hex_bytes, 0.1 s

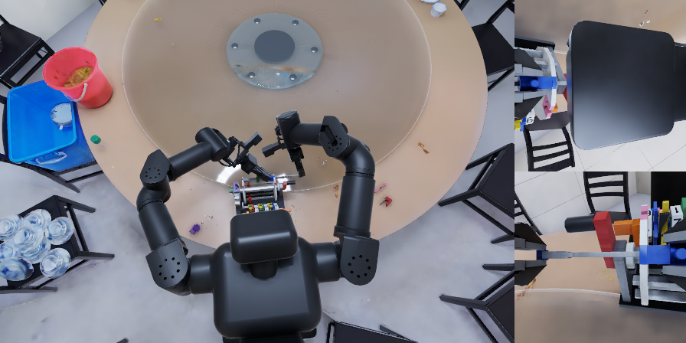R 171 1078 371, 32 69 -65, -7 70 71, 12. L 21 1081 355, 75 50 -43, 6 -70 -71, 18. Camera 1258, -2 94 33, 100 2 0

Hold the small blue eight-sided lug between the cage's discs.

80F8047FA800800800FFF800800800800800800FFF
